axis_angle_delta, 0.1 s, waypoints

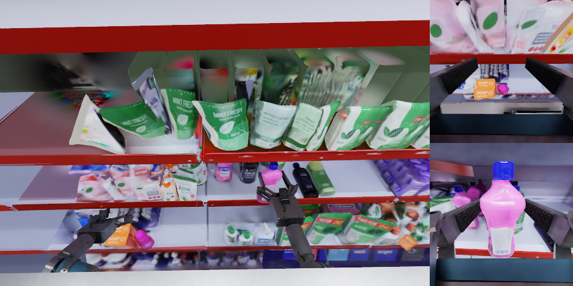R 522 -213 206, 98 4 -19, 4 -100 0, 80. L 456 386 67, 76 0 -65, 0 -100 0, 92. Base. Camera 49 -1 848, 71 0 -71, -1 -100 -1

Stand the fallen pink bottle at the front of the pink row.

right position: 1.4 3.1 -1.2; rotation: 0.76 -0.01 0.65 0.3; gripper: 7.7
left position: -0.1 0.0 -0.1; rotation: 0.60 -0.43 -0.67 0.1
